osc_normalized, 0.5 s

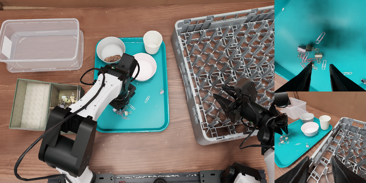R 272 -206 204, 69 60 -40, 65 -76 -2, 39. L 297 116 57, 0 -3 -100, 78 -62 2, 32. Camera 61 61 906, 30 0 -95, -3 -100 -1

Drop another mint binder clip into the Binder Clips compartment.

[0.000, 0.000, 0.000, 0.000, 0.000, 0.000, 0.15, 0.003, 0.004, -0.104, 0.000, -0.001, 0.012, 0.31]
